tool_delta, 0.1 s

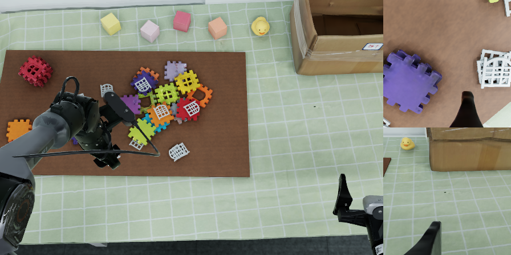R 333 791 180, 6 39 92, 100 -5 -4, 100. L -194 905 278, 0 100 -1, 65 -1 -76, 50. Camera 971, 0 94 34, 100 0 0

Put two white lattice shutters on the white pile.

L500500500500500500499
